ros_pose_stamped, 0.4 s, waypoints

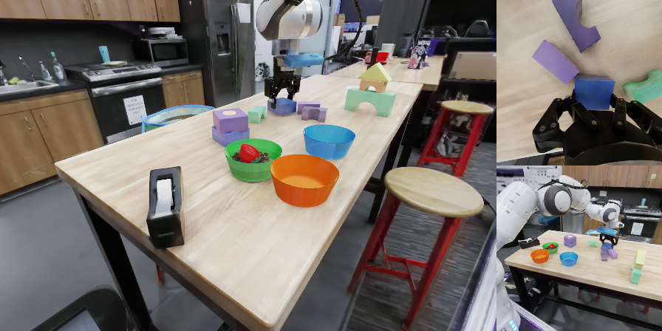R 714 -250 24, 0 0 -100, 16 99 0, 73. Camera 153 425 266, 65 -58 -49, -68 -74 -1
pose: {position: {x: 0.7143, y: -0.2495, z: 0.0240}, orientation: {x: 0.079, y: 0.997, z: 0.001, w: 0.002}}
gripper: {position: 0.0734}

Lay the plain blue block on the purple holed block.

pose: {position: {x: 0.7056, y: -0.2323, z: 0.0889}, orientation: {x: 0.090, y: 0.996, z: 0.002, w: -0.003}}
gripper: {position: 0.0329}
